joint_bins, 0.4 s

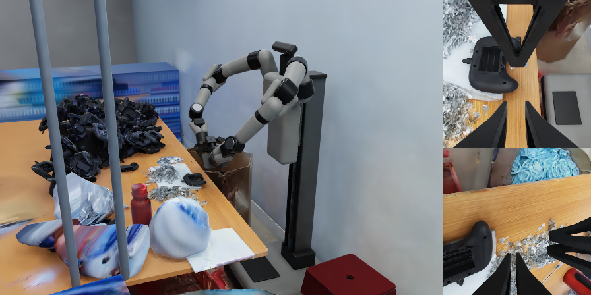R joints -64 39 -82 -96 -41 -32 -27, 377 9 116, 2 52 -85, 2 85 52, 5. L joints -75 46 -106 -86 49 -19 -34, 379 67 114, 0 -75 -66, -100 1 -2, 17. Camera 933 1689 832, -33 -88 -34, -94 35 0

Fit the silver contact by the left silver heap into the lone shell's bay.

119 103 128 162 141 120 77 0 155 102 152 166 131 117 112 10
